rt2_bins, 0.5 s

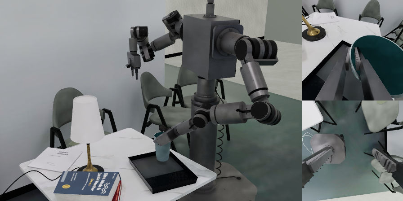R 292 -436 270, -3 1 -100, 2 -100 -1, 78. L 405 272 152, 40 -71 -57, -84 -54 8, 9. Camera 941 1681 905, -32 -88 -34, -94 34 0

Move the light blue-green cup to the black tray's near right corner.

0 128 128 128 128 128 128 1 124 121 110 128 128 128 255
